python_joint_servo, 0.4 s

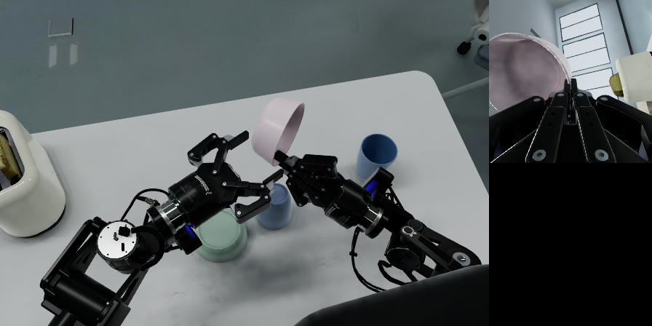R joints 14 -16 54 77 -43 27 23, 439 -80 237, 69 69 20, -9 36 -93, 3. L joints -34 15 -48 -85 -46 2 23, 427 -48 290, 42 -91 1, 91 42 0, 86. Camera 87 60 914, 46 -10 -88, -21 -98 0
right.servo_j([0.244, -0.278, 0.948, 1.338, -0.755, 0.470, 0.395])
right.gripper.move(0.003)
left.servo_j([-0.588, 0.267, -0.838, -1.488, -0.803, 0.038, 0.406])
left.gripper.move(0.086)

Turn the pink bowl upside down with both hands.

right.servo_j([0.245, -0.276, 0.949, 1.339, -0.752, 0.469, 0.395])
right.gripper.move(0.000)
left.servo_j([-0.593, 0.266, -0.835, -1.482, -0.801, 0.040, 0.404])
left.gripper.move(0.083)
